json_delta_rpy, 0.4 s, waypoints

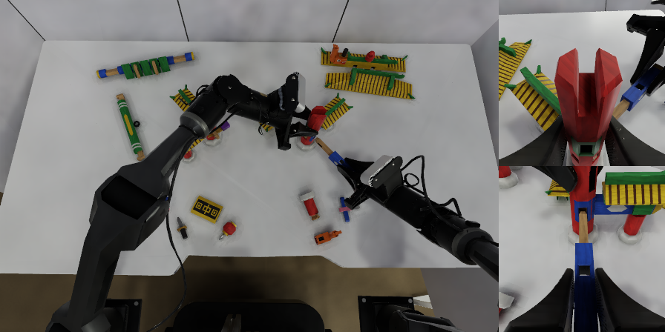R 327 -214 72, 66 57 -50, 65 -76 0, 16. L 412 -137 105, -7 -86 -50, -100 7 1, 30. Camera 121 4 750, 29 0 -96, 0 -100 0

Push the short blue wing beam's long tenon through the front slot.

{"right": {"position": {"x": 4.1, "y": 2.2, "z": -1.3}, "rotation": {"roll": -0.6, "pitch": 0.0, "yaw": 0.5}, "grip": 0.00}, "left": {"rotation": {"roll": 0.0, "pitch": 0.0, "yaw": -0.1}, "grip": 0.00}}
